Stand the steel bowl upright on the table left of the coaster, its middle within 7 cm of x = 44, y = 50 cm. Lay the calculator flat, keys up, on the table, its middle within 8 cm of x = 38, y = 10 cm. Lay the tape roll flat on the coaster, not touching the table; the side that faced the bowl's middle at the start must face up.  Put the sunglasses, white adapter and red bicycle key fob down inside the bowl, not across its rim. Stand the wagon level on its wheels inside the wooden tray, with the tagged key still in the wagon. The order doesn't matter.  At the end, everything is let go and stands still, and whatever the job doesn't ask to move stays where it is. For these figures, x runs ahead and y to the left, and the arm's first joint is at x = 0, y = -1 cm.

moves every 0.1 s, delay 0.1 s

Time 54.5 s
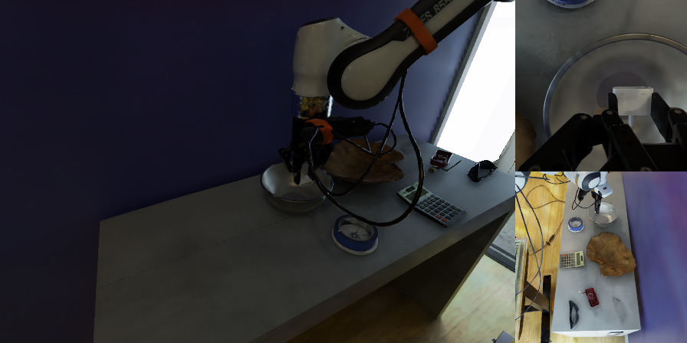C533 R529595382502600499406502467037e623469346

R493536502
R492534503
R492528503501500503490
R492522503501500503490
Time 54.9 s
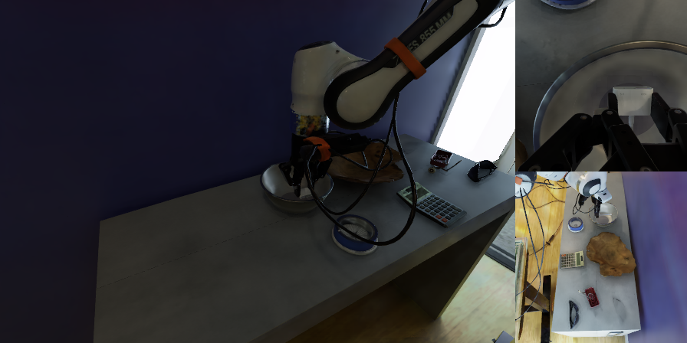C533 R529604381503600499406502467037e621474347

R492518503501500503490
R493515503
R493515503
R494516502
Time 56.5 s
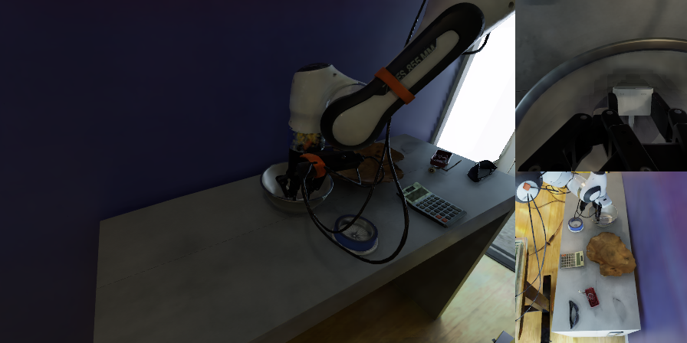C533 R527612382500600500406500467037e618480348

R501499500500500500514
R501499500500500500514
R501499500500500500507
hold
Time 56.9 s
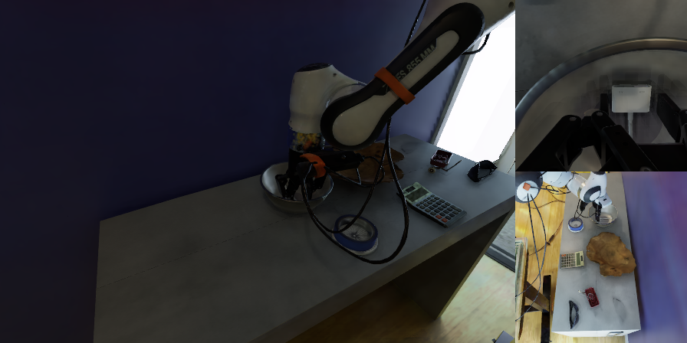C533 R527612382500600500406500467051e618480348

hold
R501489499
R501480499
R501467499
R502456498
R508442497
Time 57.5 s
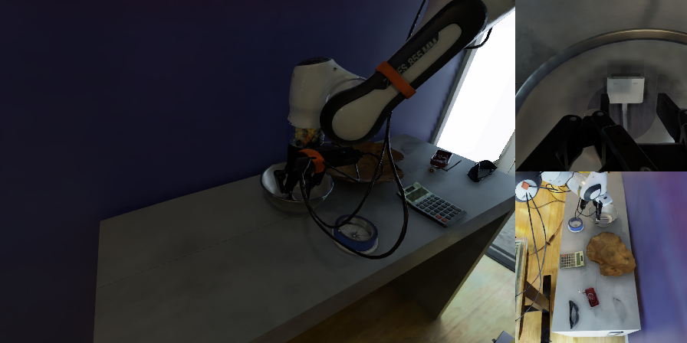C533 R525608383498600501406499467050e619478348

R513432496498500497500
R538437503498497497500
R561447511498495497500
R584469519498492497500
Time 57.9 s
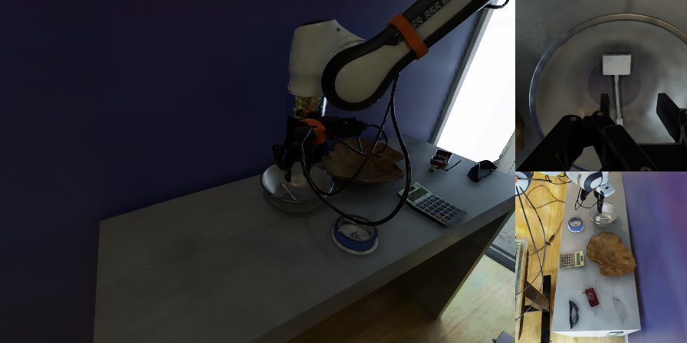C533 R525591386498600502406499467050e624469346

R599486523497491497500
R602497523497490499500
R601501522498489500500
R599501519498488501500
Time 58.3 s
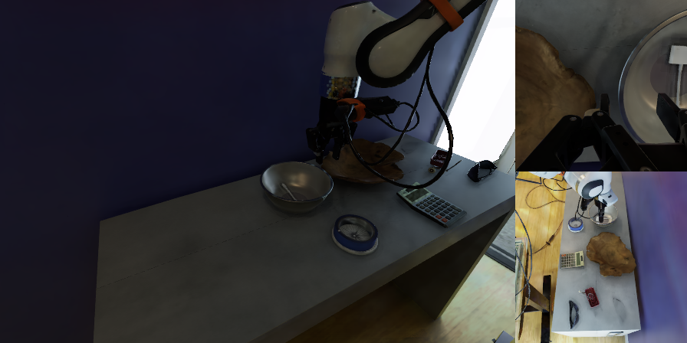C533 R549587398501600501408501462050e636457349

R596500518498488501500
R592498517498489501500
R587497516499489501500
R586497517499489502500
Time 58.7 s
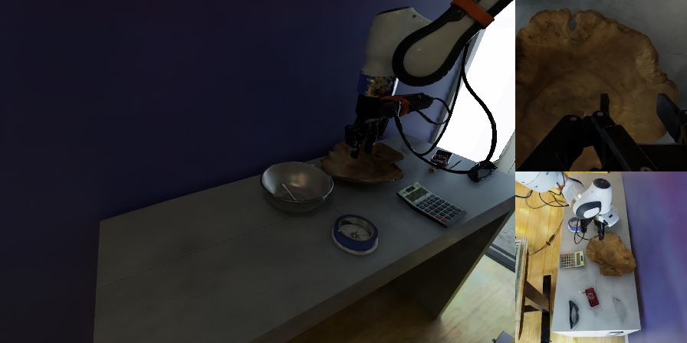C533 R576589409502600501412502453050e647450352

R586498518499489502500
R588499520499489502500
R588499522499490502500
R588499523499490502500
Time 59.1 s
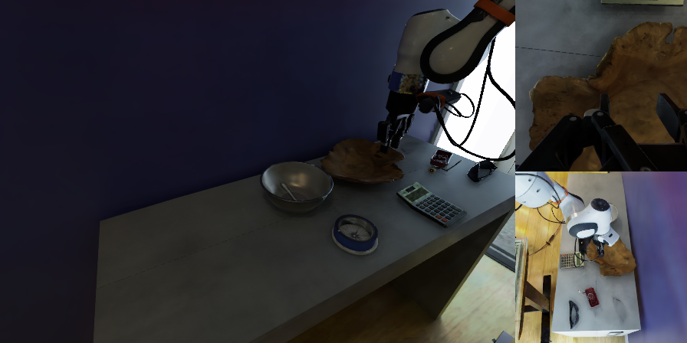C533 R601591419502600501416502445050e657446354

R586499523499490502500
R585500523499490502500
R584500524499489502500
R580501524499490502500
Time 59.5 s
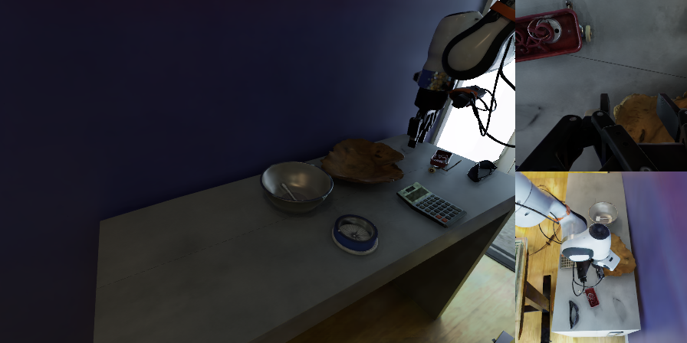C533 R631592431502600500422502437050e667444358

R577501524500490502500
R570501522500491502500
R564502521500491502500
R549503516499492502500
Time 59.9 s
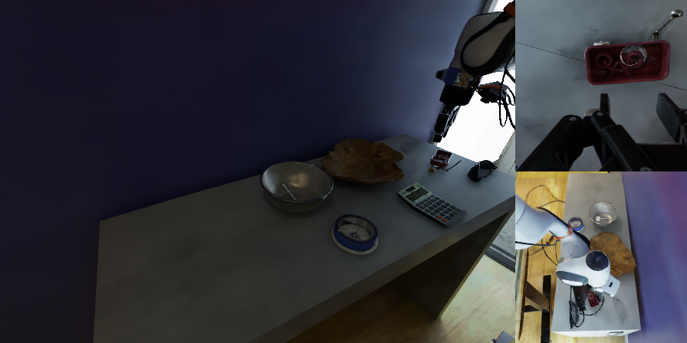C533 R652592439502600500427502432050e674444360

R536504515500494502500
R518504510499495502500
R505504506499497502500
R498503503499498503500
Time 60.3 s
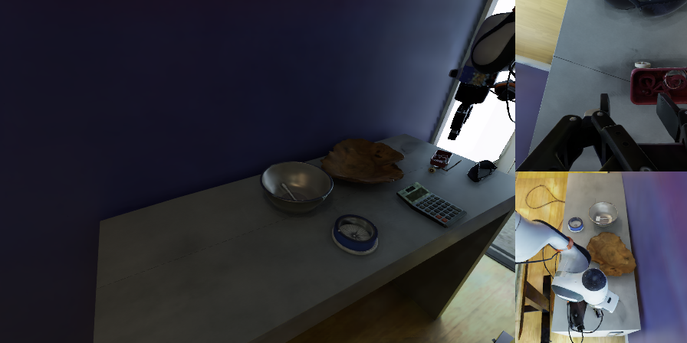C533 R665592443502600500430502429050e678445362

R496502502499498503500
R496502501499498502500
R496502501
R497502501
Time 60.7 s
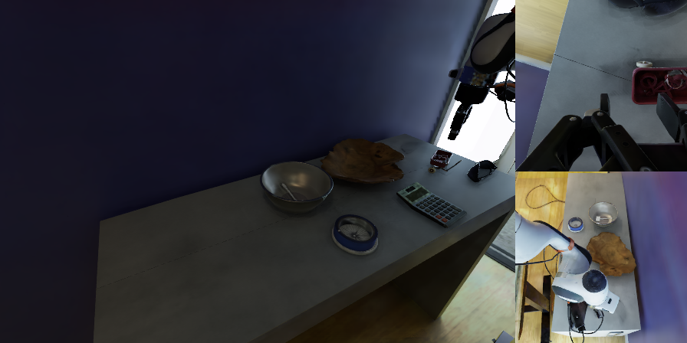C533 R664593443502600500431501428050e678445362

R498501501
hold
hold
hold
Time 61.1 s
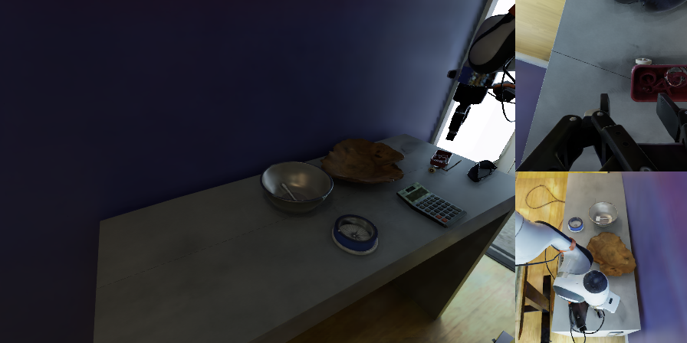C533 R664593444500600500431500427050e678446363

hold
hold
hold
R499507498500500500470
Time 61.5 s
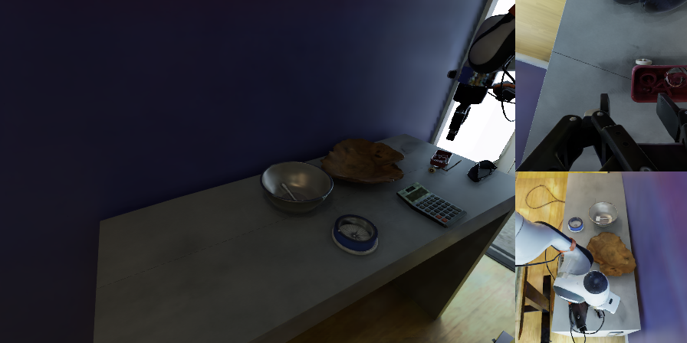C533 R664593444500600499431500427050e678446363

R498514497500500500470
R497520497500500500473
R496524497501499500483
R497525501502500500494
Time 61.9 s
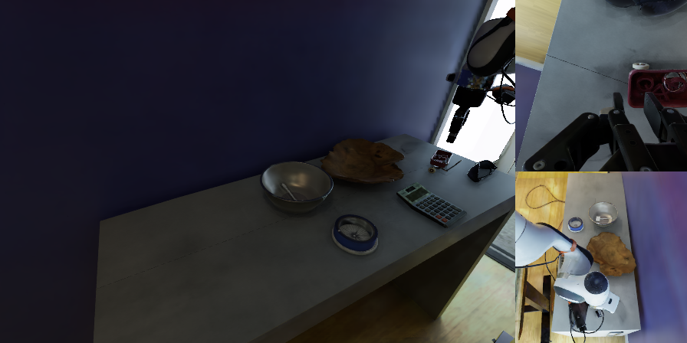C533 R663596442500600498432499427023e678447365

R498524502
R499520504
R500517505
R500513507
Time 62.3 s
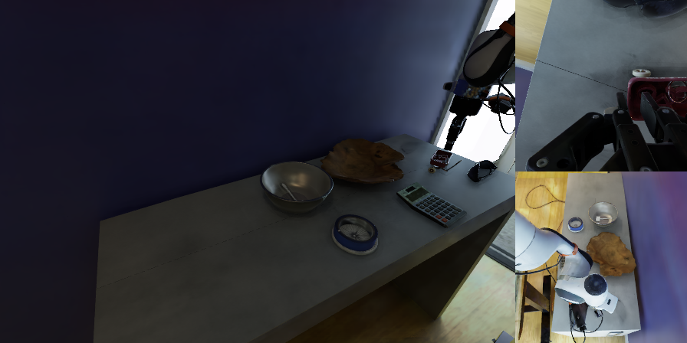C533 R663602441500600497432498427020e677450368

R501510508
R502508508
R503507508
R503507506
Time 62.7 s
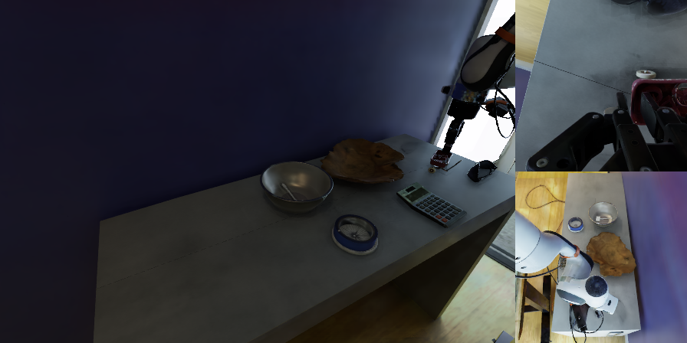C533 R663605442500600497432498427020e677452371

R502508505
R501508505
R501509505
R501507505
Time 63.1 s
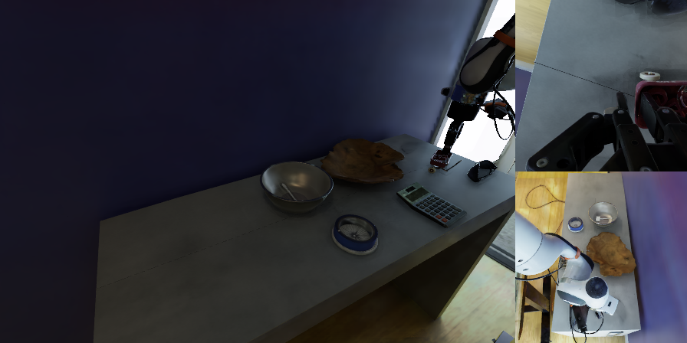C533 R663607442500600497431498427020e677453372

R501505504
R501503504
R501502504
R501501504
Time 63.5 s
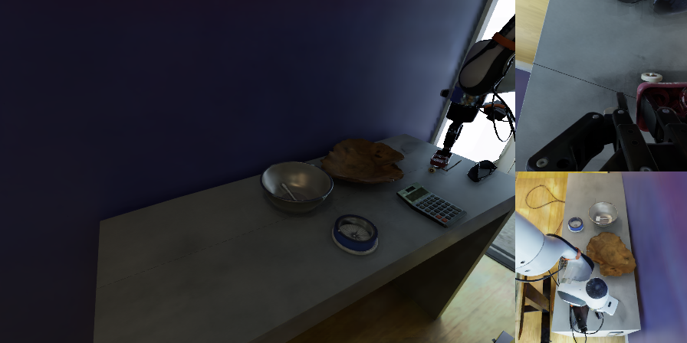C533 R663608442500600497431498427020e677453373

R501501504
R501501503
R501501501
hold
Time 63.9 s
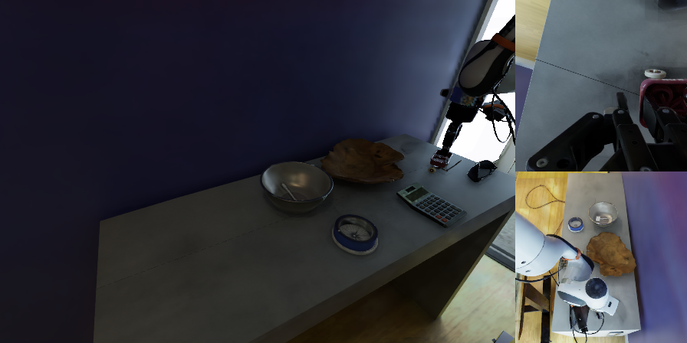C533 R663608444500600499431499427020e677454373

hold
hold
R501500498
R501500498
R501500498
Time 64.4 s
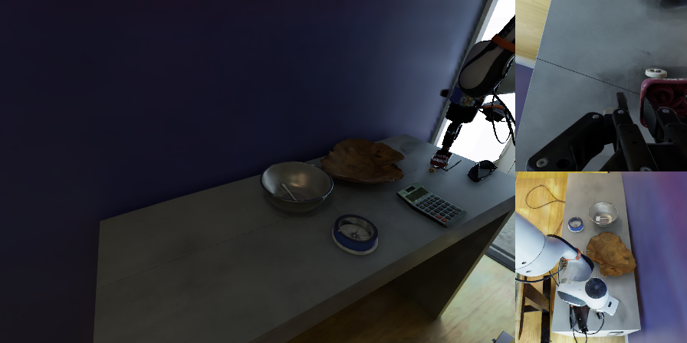C533 R663608444500600500432500427020e677454373

R501500498
hold
hold
hold
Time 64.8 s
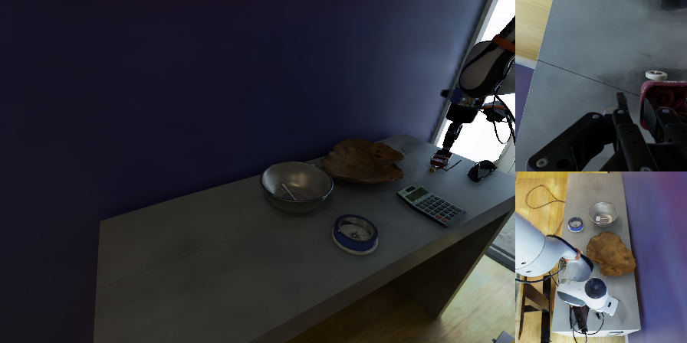C533 R664608443500600500432500427020e677454373

hold
hold
R498499499500500500480
R497499497500500500480
R495499496500500500483
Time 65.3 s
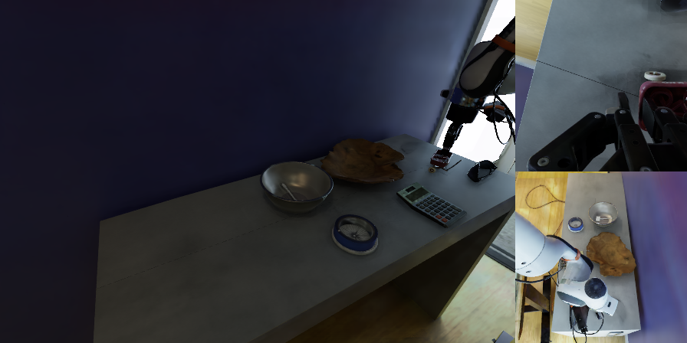C533 R664608443500600500432500427012e677454373

R494498495500500500493
R495494495
R495491495
R497482496
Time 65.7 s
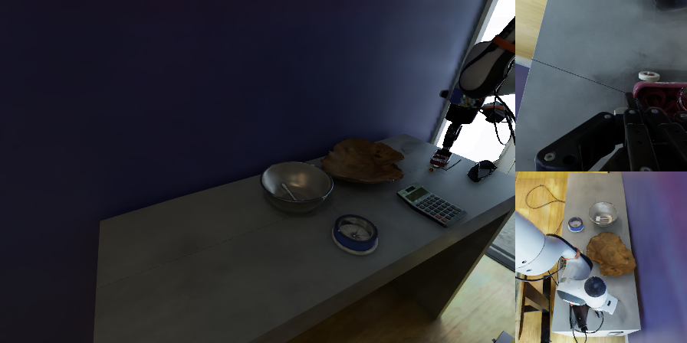C533 R663608443500600499432500426004e676453372

R498474497
R497458497
R495445496
R477446494
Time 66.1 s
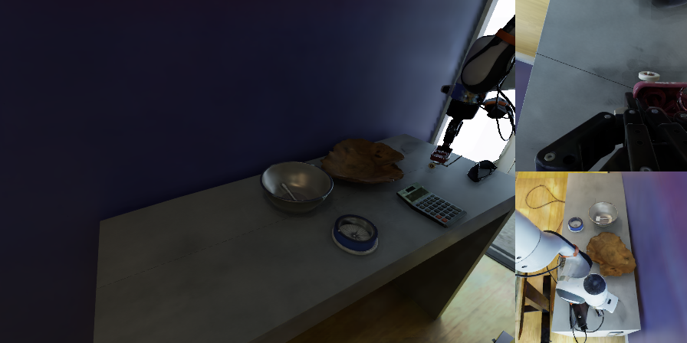C533 R662603443500600501432501426004e676451369

R460451492498499500497
R444465489
R436478488
R434486491498498500497
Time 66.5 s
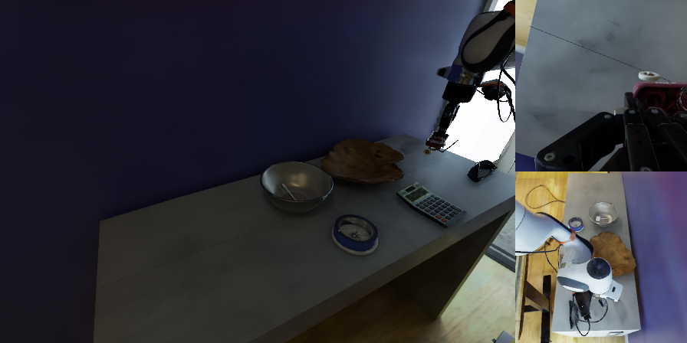C533 R651591442500600501433501426004e675445361

R435489495
R436489499
R436489501498499499497
R435491503
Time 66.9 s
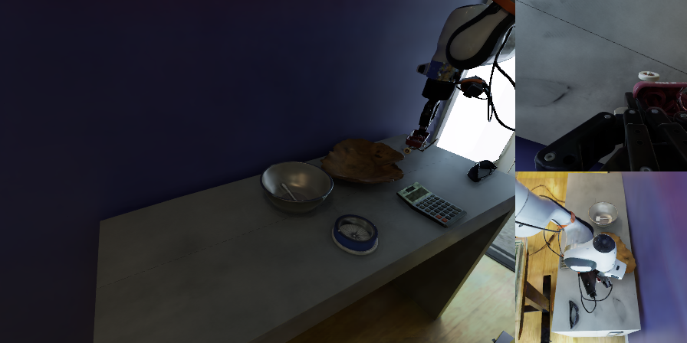C533 R631587439499600502434501425004e670445359

R434493504497498499497
R434494504497498499497
R433494505497498499497
R436503505498499499497
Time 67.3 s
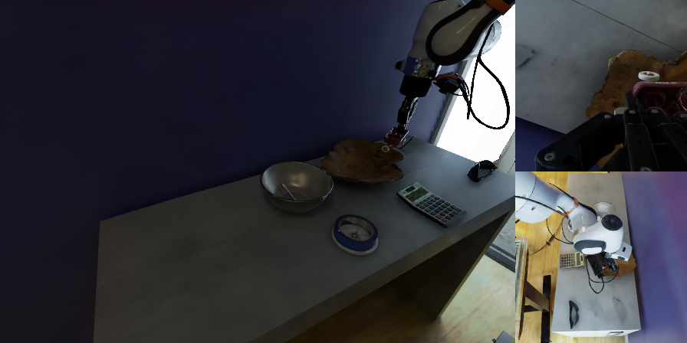C533 R612584437499600502436501423004e664446360

R438512505498499499497
R457525505497499499497
R474535506497499499497
R488528508497499499497
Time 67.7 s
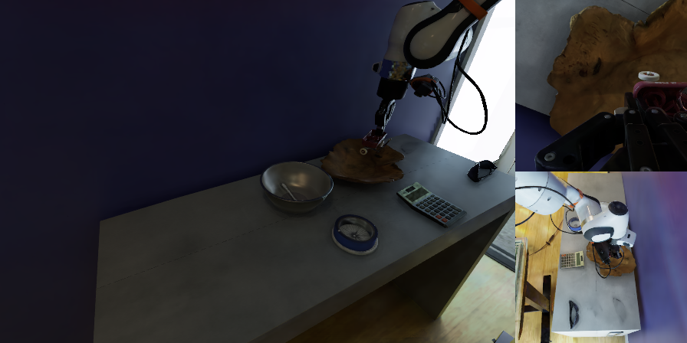C533 R596587436499600502438501422004e658451362

R494518509
R494507510
R494500509
R495498509
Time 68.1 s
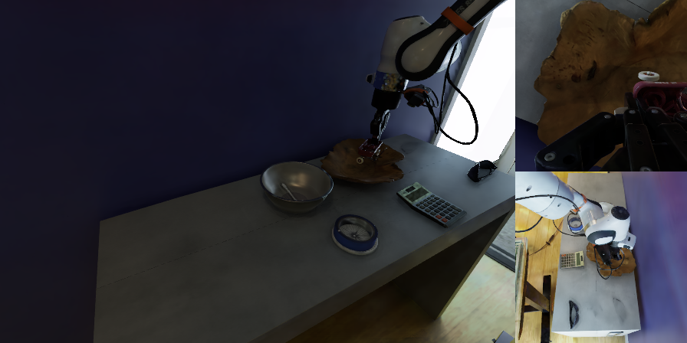C533 R595594436501600500438500421004e655455366

R496498508
R497499506
R498501503
hold
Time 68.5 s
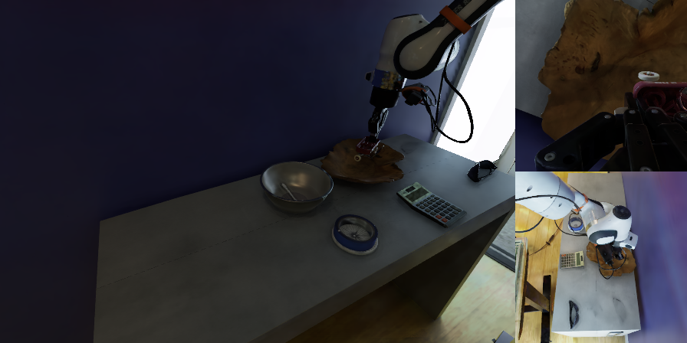C533 R594593438500600501438500422004e655456366

R499501498
R500500497
R500499498
R501499499
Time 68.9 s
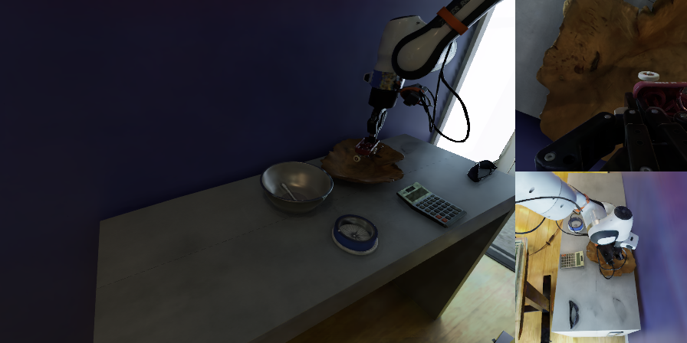C533 R594593438500600500438500422004e655456367

hold
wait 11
R500509498
R500518498
R500525497
